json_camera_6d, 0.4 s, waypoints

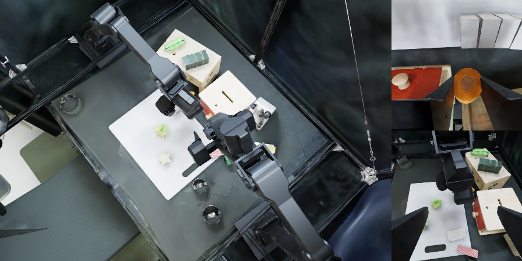R 39 -13 792, -43 -45 78, 83 -54 14, 86. L -36 -118 1043, 24 8 97, -62 -75 22, 25. Camera 1061, 0 -27 -96
{"right": {"position": [0.039, -0.013, 0.792], "rotation": [-0.362, -0.711, -0.603, 0.827, -0.543, 0.144], "gripper": 0.086}, "left": {"position": [-0.036, -0.118, 1.043], "rotation": [-0.743, 0.657, 0.126, -0.625, -0.749, 0.220], "gripper": 0.025}}

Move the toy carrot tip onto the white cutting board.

{"right": {"position": [0.039, -0.013, 0.792], "rotation": [-0.361, -0.711, -0.603, 0.827, -0.543, 0.144], "gripper": 0.086}, "left": {"position": [-0.108, -0.014, 1.016], "rotation": [-0.733, 0.673, 0.097, -0.624, -0.722, 0.298], "gripper": 0.019}}
